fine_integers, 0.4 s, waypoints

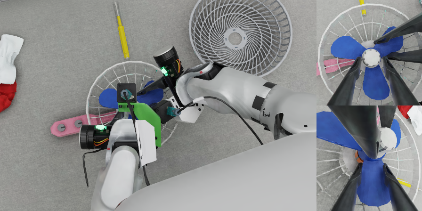R 318 12 76, 16 78 -61, 86 19 47, 28. L 304 37 108, 62 -21 -75, -31 -95 1, 32. Camera 159 37 797, 19 -6 -98, -32 -95 0
31841,1166,7568,-13779,-21614,-11822,2819,30425,3713,10807,27992,-4472,10511,3210

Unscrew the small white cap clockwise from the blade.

31842,1167,7571,-13778,-21617,-11814,0,30683,3753,10534,28042,-4480,10534,0
